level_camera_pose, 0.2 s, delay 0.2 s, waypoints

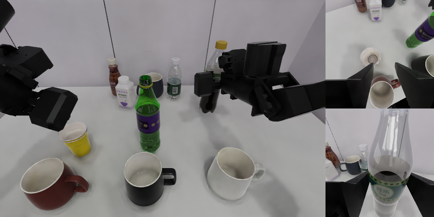R 161 236 455, -24 25 94, 97 0 25, 56. L -220 215 247, 18 85 49, 94 -1 -34, 39. Camera 404, 0 63 78, 100 0 0
R540559364476525594597500525056 L445554312518585549594499466039

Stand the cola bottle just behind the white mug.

R540560350477524594597501523045 L445554312518586548594500466040
